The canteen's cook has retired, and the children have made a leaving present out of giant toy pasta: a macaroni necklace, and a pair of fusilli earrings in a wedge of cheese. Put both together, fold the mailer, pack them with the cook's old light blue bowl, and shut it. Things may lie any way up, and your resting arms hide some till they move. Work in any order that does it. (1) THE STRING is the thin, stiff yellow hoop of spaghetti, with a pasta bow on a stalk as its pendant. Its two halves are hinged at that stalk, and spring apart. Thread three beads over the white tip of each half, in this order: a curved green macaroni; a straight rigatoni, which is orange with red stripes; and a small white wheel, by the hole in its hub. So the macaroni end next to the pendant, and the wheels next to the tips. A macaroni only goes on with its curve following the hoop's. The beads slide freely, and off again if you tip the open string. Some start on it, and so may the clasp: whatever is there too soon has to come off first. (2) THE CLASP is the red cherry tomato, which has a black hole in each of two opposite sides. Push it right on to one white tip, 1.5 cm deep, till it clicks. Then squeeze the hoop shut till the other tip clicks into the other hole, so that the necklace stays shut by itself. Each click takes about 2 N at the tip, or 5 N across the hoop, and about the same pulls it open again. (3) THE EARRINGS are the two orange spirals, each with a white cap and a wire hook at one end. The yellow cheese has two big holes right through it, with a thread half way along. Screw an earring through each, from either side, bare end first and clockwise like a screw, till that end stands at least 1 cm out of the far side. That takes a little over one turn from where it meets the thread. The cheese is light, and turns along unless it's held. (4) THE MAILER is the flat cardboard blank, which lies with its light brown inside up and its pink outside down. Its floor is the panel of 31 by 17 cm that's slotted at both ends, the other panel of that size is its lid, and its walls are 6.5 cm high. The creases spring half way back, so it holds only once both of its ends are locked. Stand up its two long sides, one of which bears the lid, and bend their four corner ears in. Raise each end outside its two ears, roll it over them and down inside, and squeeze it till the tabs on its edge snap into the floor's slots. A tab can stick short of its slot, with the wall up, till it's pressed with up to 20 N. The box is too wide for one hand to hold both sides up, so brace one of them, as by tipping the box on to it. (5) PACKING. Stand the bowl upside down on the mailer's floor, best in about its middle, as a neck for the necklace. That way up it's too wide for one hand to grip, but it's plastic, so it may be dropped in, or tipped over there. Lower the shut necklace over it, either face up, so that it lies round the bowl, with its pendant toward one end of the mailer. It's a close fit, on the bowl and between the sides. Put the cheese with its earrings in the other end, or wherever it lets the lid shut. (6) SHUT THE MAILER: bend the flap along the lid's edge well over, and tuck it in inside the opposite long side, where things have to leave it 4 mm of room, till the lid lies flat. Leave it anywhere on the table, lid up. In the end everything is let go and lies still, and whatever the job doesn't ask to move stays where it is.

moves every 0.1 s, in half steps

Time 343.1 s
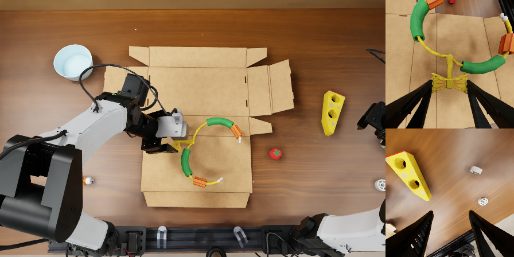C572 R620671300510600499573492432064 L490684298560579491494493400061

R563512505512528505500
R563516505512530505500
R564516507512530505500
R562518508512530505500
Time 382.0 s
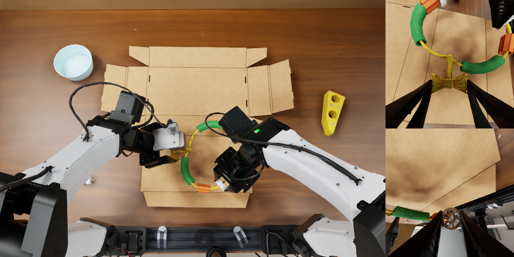C572 R519681269466588466568498427032 L488684291559580500510493401061

R500500500497510495500
R502500501499506496500
hold
hold
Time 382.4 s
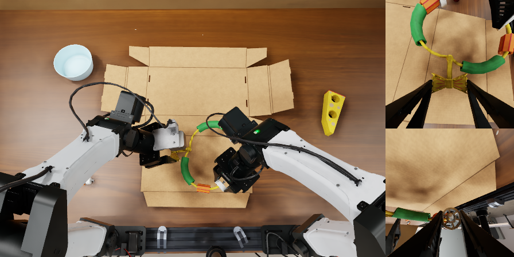C572 R519681269466588466566497425032 L488684291559580500510493401061

R500500502500502498521
R500500502501502498521
R514468515502500500512
R529436526
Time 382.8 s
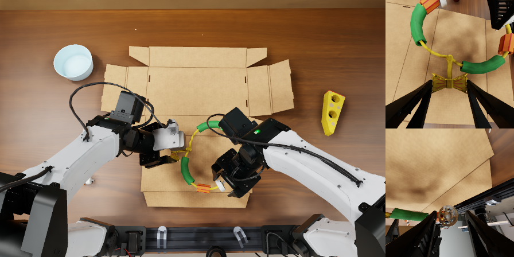C572 R521679267467587464565493424052 L488684291560580500510493401061

R535432543513484501500
R539448556524468504500
R542478552527456502500
R544494545529450499500
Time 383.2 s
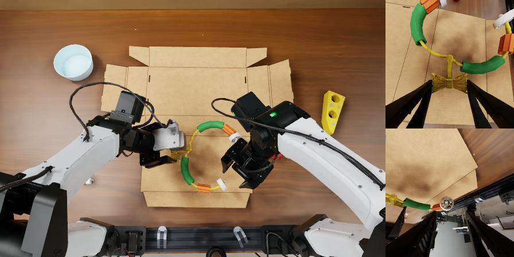C572 R526672272471589466573498432052 L488684291559580500510493401061

R545504540528448497500
R547508540528446495500
R547508540528446495505
R549506539526446496505
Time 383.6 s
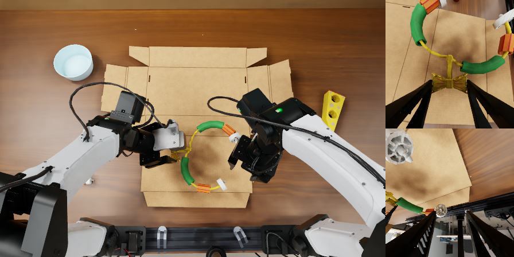C572 R532673276479594471588505452055 L488684291559580500510493401061

R549506539525448494500
R551506539525448494500
R550508537525446494500
R552508535525446494500
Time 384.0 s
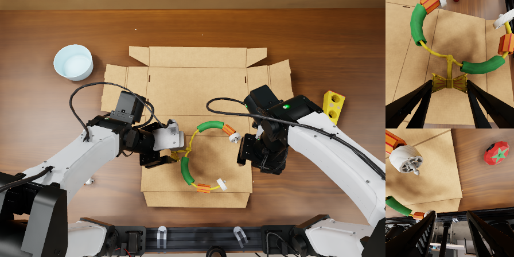C572 R538674280487597478597507475056 L488684291559580500510493401061

R553510530523446492500
R554512528523448492500
R554512528522448490505
R556510525520446491505
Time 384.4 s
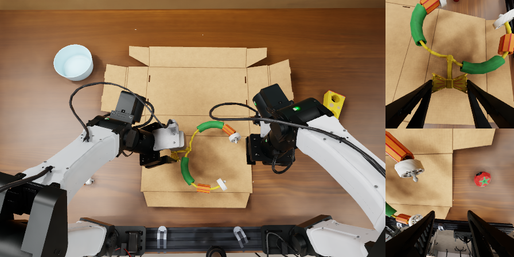C572 R545676284493599487600507500060 L488684291559580500510493401061

R555510523520446491500
R555512523520446491500
R555512523520446489500
R553510522518446489500
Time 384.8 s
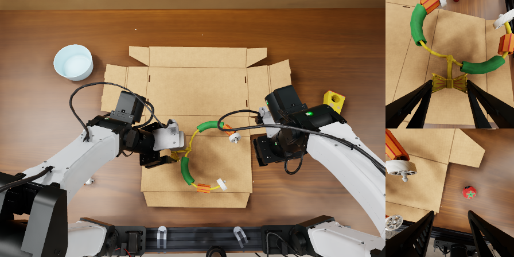C572 R551677288497600498597504525061 L488684291559580500510493401061

R550510521516450490505
R546508518514454490505
R540508513512460491500
R531506507508470492500
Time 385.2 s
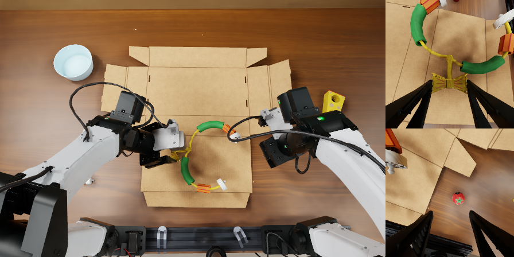C572 R556678291499600506590499544065 L488684291559580500510493401061

R526506506506476492500
R525506508505478495500
R527506508507480494500
R527506508507478494500
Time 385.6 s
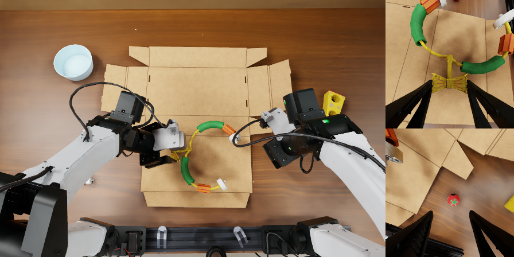C572 R559679292499599510585495552065 L488684291559580500510493401061

R526506506507478494500
R522506505503484495500
R517504502501490496500
R513504501499494496500
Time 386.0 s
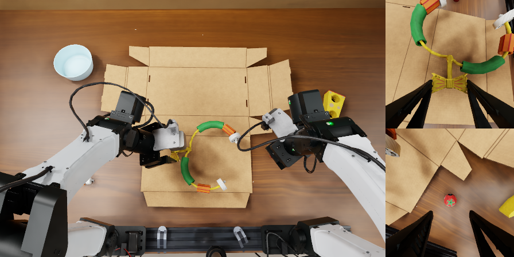C572 R560679292499599512581494558065 L488684291559580500510493401061

R511504501
R511504501
R511504501
R508504500
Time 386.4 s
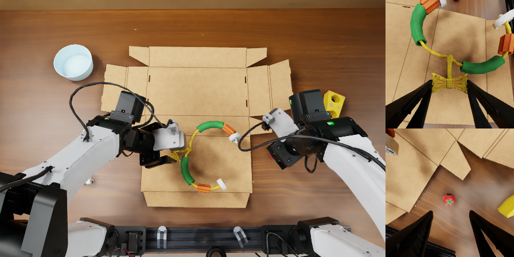C572 R561679293500599513580493559065 L488684291559580500510493401061

R506504501
R504504499
hold
hold
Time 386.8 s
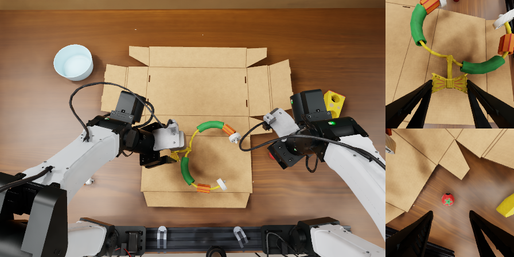C572 R562679293500599513580492559065 L488684291559580500510493401061

hold
hold
hold
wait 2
R500528500494502499500
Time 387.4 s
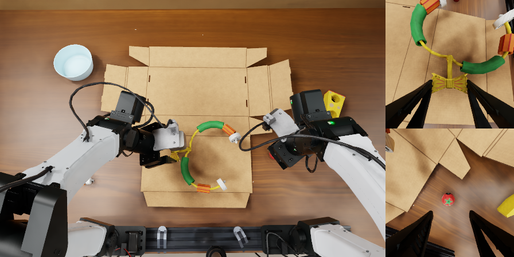C572 R562680293500599512580492559065 L488684291559580500510493401061

R500550500490504500500
R501560494485504499500
R500538492490504500500
R499530496492504500500
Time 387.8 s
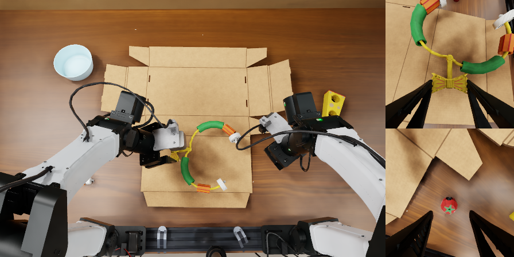C572 R562689292501600506580496559065 L488684291559580500510493401061

R498528499494504499500
R498530499492504500500
R499526496492504500500
R498520499494502499500
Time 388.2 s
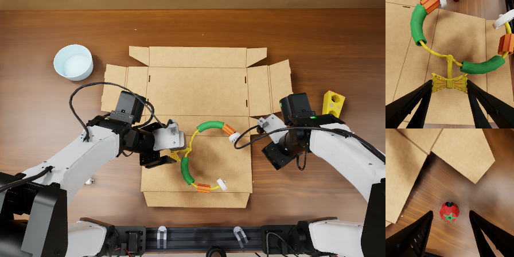C572 R562693292502600502581497559065 L488684291559580500510493401061

R498516499
R498516499496502501500
R498516499
R498516499496502499500
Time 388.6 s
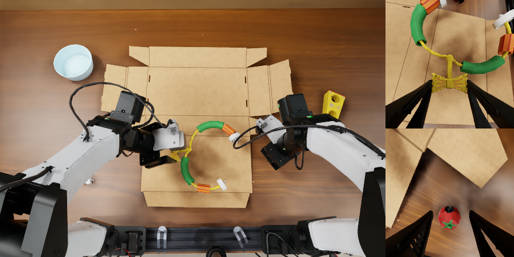C572 R562696292502600500581498559065 L488684291559580500510493401061

R500510498
R498504499
hold
hold
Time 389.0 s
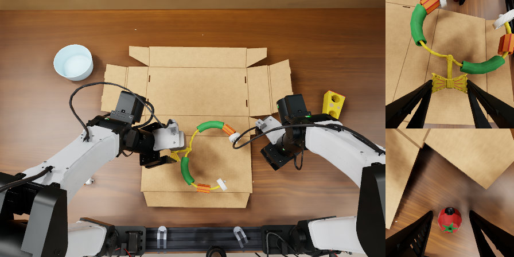C572 R562697292502600499581499559065 L488684291559580500510493401061

R498500500500502500460 L503500497500488500490
R498500500500502500460 L506500492500474500490
R498478500500502500478 L509500485496464499490
R498456500500502500489 L511504479492460500490
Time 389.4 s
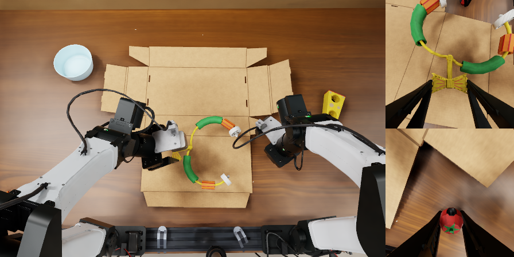C572 R562697290503600496581500558034 L490683291560579510521496402061

R493436512502504501489 L512506481490458500490
R484416537513504501489 L509508479490456502490
R470420553516512500490 L506508482490454502490
R454428557516518498490 L504508484490452502490
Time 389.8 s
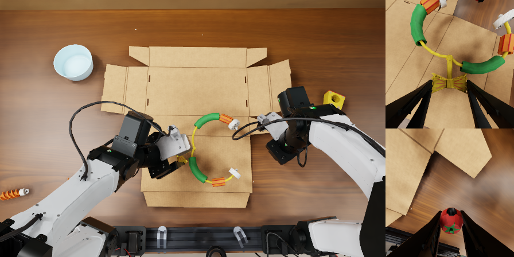C572 R560688292504600495583500555034 L492683289558578521539495408061

R444438559516524498490 L503510487492452502490
R442446558514528497490 L503510489492450502490
R442458556509532496490 L500510490492450502490
R441462554509532494490 L498508492495448503490
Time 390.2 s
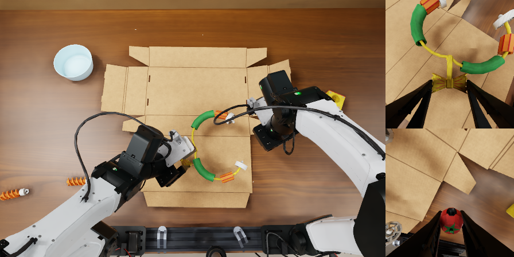C572 R553681299505600499588496547034 L495683286555578530555493417061

R442464556511534495490 L499508494497448503490
R442464556511534495490 L498506499497446503490
R441466554511534495490 L494508499497446503490
R441470554509534496490 L494506501500446502490
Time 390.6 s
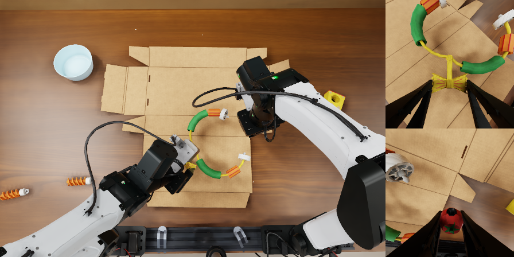C572 R542677308509600501595491531034 L497684283547580539572491432061

R441474552509534496490 L491504504503458503490
R445480551511532495490 L486502510503470503490
R458484537509524496490 L484502512503480503490
R468496522507518496490 L490502509503488503490
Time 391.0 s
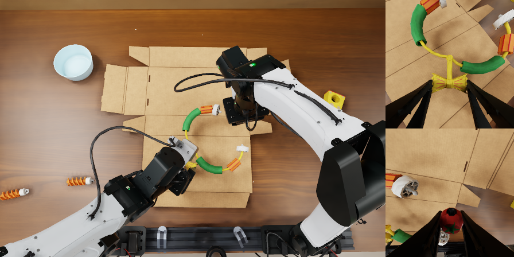C572 R535677314512599501598488518034 L497684284541580544581490442061

R474506513507514496490 L491502506503492503490
R475508508508512498490 L493502504503494505490
R482508502506508499490 L495502503503498503490
R489506499504504499490 L496502501
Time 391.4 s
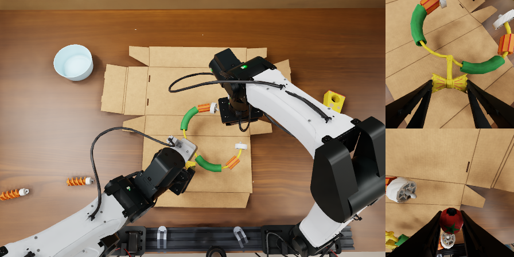C572 R532678314513599502598487512034 L496684284539579546582492444061

R496510491 L496502501
R499514486
R498514484
R497510486
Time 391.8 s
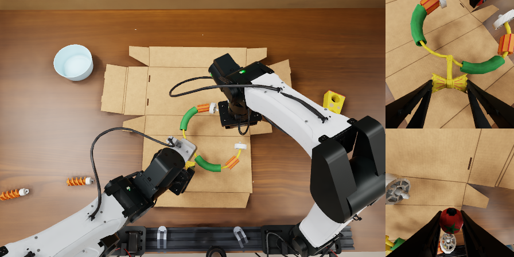C572 R533681312514599502598486511034 L496684284539580546582492444061

R496504491
R497496495
R495492497
R496492499
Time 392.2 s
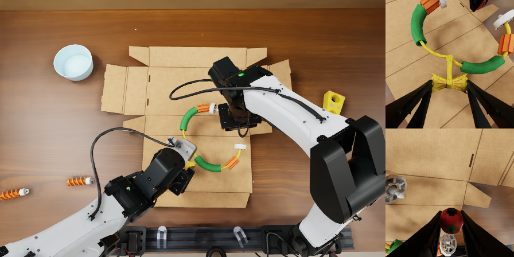C572 R533683311514599501598486511034 L496684284539580546582492444061

R496490499
R496490499
R496490499
R496490501
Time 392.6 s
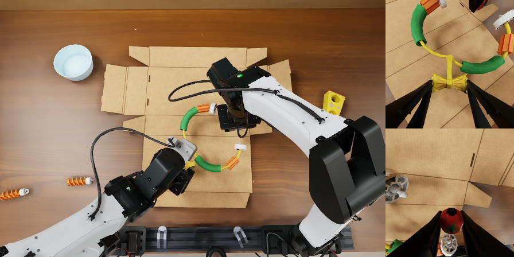C572 R532683311515599501598485512034 L496684284539580546582493443061

R499490502
R499492502
R500494502
hold
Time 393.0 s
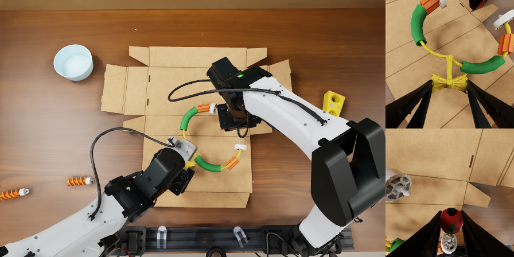C572 R532682311514599503598486512034 L496684284539580546582493443061

hold
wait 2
R499502486
R498502476500498502490
R499500471
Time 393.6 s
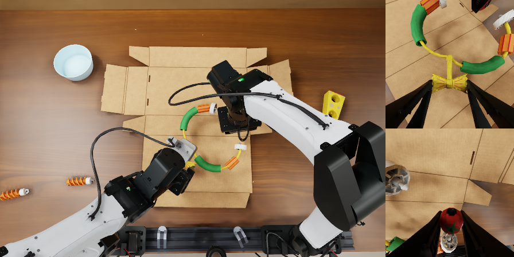C572 R532682309514599503598486512034 L496684284539580546582493443061

R498498482
R498500484500498502490
R496502484
R497502480
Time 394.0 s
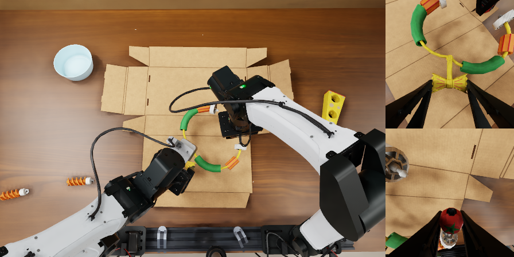C572 R533682306514599504598486513034 L496684284539580546582493443061

R497502480
R497502480500498502490
R496502484
R498502490
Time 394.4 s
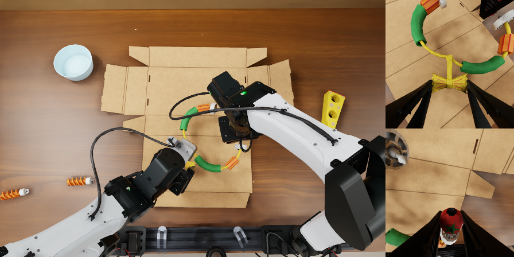C572 R532681303513599505598486514034 L496684284539580546582493443061

R497502497
R498502499
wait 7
R500502492496500501490
R502504485494502499490
R503504481491502498490
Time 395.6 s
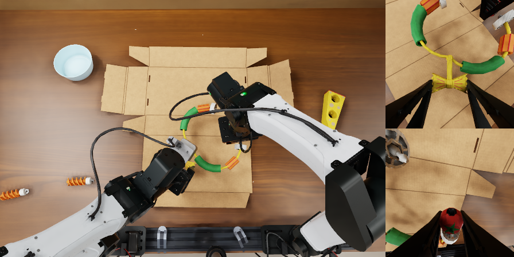C572 R532682303513599504598487514034 L496684284539580546582493443061

R503504479490502500490
R504504476490502500490
R503504477492502500490
R504504476492502500490
